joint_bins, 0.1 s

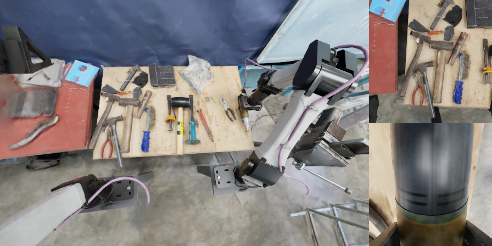R joints -30 146 76 -23 0 -26, 321 -419 39, -4 3 -100, -5 -100 -3, 47. L joints 12 75 90 -78 7 10, 280 282 502, 46 -3 -88, 0 -100 3, 90. Camera 59 -6 746, 28 -9 -96, -10 -99 6

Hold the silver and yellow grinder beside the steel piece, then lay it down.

127 113 128 113 128 126 6 128 128 128 128 128 128 255
